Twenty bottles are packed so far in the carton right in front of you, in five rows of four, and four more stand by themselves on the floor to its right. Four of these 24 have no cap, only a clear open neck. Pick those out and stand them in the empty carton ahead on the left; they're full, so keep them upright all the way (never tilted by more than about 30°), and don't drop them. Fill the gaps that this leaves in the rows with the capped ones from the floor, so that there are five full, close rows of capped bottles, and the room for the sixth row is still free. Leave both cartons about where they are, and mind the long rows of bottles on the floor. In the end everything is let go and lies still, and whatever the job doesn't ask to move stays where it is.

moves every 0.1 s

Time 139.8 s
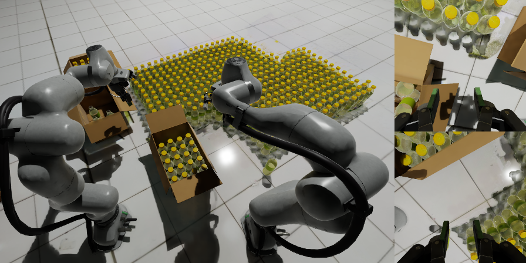C554 R536689402500600499508501600040e584613292 L402703450513599504573493432057e387614329

R574505508501521500500 L578501461507502494500
R574505505501521500500 L578500462507502494500
R574504502501521500500 L578500463507502494500
R574504499501522500500 L578500464508502494500
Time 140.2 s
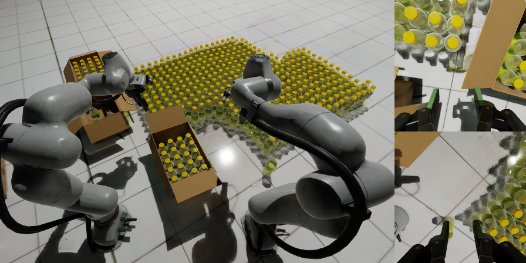C554 R558690406500600499530500595040e585614290 L427703440519598507568492427057e389612321

R573504497501522500500 L578500464507502493500
R573504493501521500500 L578499464507502493500
R572505491501521500500 L578499465507502493500
R571505486501521500500 L578498466507502493500
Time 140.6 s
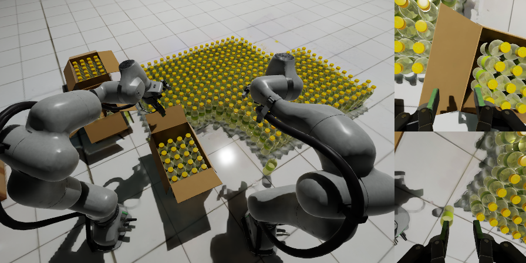C554 R581689407500600500551500586040e585614287 L452703430525596511562492422057e391612316

R570505483500521500500 L578498466507502493500
R569505478500521500500 L578498467506502493500
R568505475501521500500 L578498468506502492500
R566505471501521500500 L579499469505502492500
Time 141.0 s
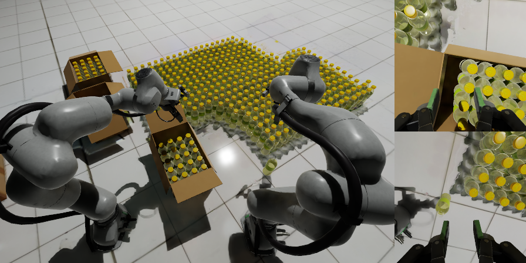C554 R603689403501600499569500573040e585615285 L477703420532594514556493417057e393612315

R564505467501521500500 L581500471505502492500
R561505462501521501500 L582501472505502492500
R559505459501521501500 L585500473505502492500
R556506455501521500500 L587499474504502492500
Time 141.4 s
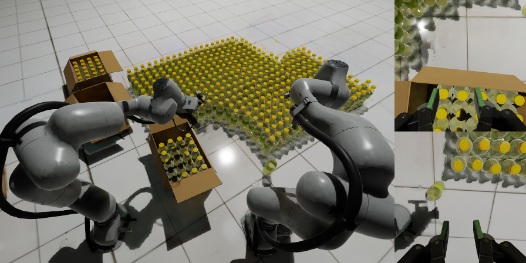C554 R624689394500600499583500556040e584616281 L500703410538591516551494414057e397613317

R554506453501521500500 L588498475504503492500
R550506450501521500500 L589498476504503492500
R548506448501521500500 L590499477504503492500
R545506445501521500500 L591499476504503492500
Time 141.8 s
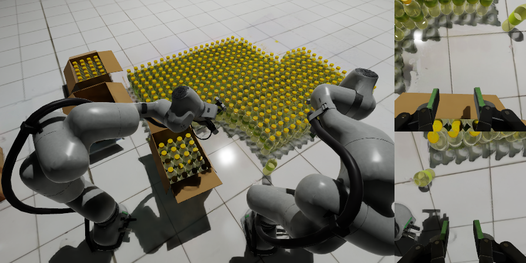C554 R642689380500600499594500535040e581617277 L524703401544588517545495411057e404615324

R542506443501520500500 L593499475504503491500
R539506441501520500500 L594499475504503491500
R536507439501520500500 L595499474503504491500
R533507438501521500500 L595499473503504491500
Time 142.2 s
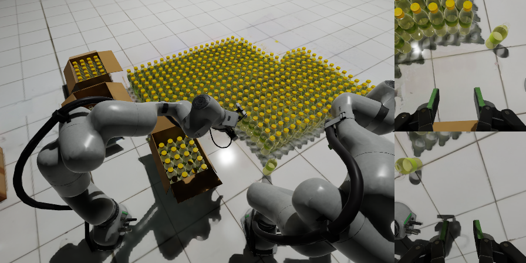C554 R656689363500600499599500514040e578619272 L549703393550585518538497408057e414620333

R530507437502521500500 L596500474503504490500
R527507436502521500500 L596502474503503490500
R525507435501520500500 L596504474503503491500
R523509436501519500500 L596511474503504491500
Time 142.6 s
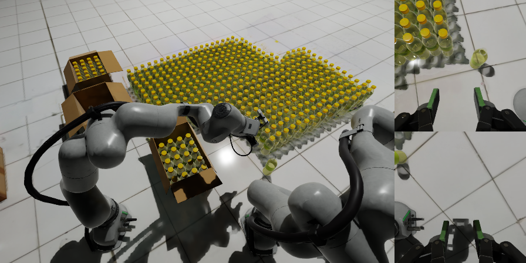C554 R667689343500600499600500491040e573621269 L573703384557581518532498405057e428629339

R523510438501517500500 L595516475504504491500
R521512444501513500500 L587527478503503492500
R519513450501510500500 L580535481503501493500
R517515461501506500500 L565541486503500494500
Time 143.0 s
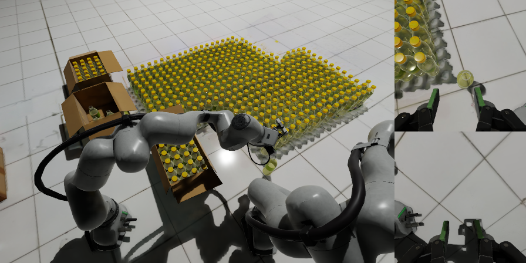C554 R674691325499600499597500475040e570622267 L594710377561578516527499404057e443642341

R515516469501503499500 L553543490503499495500
R513517481 L539540494502499495500
R511517490 L529535497502498495500
R509515498502497498500 L521525498502498495500
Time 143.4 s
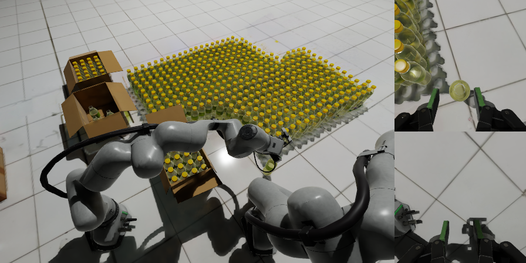C554 R676694317498600499596501471040e570623266 L603723375562577516526499403057e451654342

R507513502502496498500 L515518499502498496500
R506512504501496498500 L512509497502498496500
R506511504501496498500 L510503496502498497500
R506510504501497498500 L509500496502498497500
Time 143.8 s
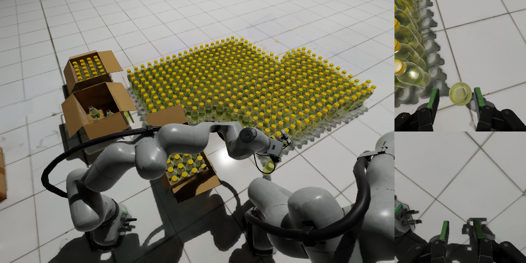C554 R677694317498600499596501472040e570623266 L604727376563576516526499404057e453657342

R507510505501497498500 L508499495502498497500
R507510505502497498500 L507500496502499497500
R507510505502497498500 L507501496502499497500
R507510505502497498500 L507501496502499497500
R506510505502497498500 L507501496501499497500
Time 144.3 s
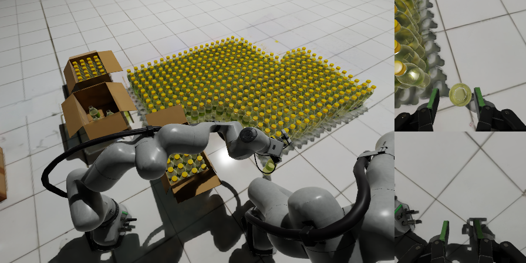C554 R677694317498600499596501472040e570623266 L605726376563576516526499404057e453657342

R506510505502497498500 L507501496501499498500
R505509504501497498500 L507501496501499498500
R504507503501497498500 L506502495501499498500
R504507503501497498500 L506502495
